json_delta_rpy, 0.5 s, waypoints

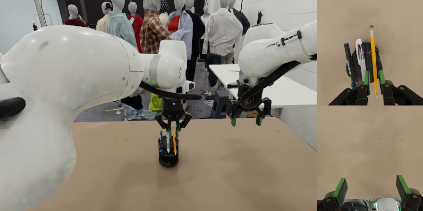R 467 -321 163, -1 -1 -100, 0 -100 1, 82. L 467 -52 133, 1 0 -100, -1 -100 0, 16. Camera -141 -23 539, 91 3 -42, 2 -100 -4

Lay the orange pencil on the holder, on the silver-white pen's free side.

{"right": {"position": {"x": 0.0, "y": 0.1, "z": -0.2}}, "left": {"position": {"x": -20.4, "y": 85.3, "z": 69.2}, "rotation": {"roll": 0.3, "pitch": 0.2, "yaw": 0.6}, "grip": 1.00}}
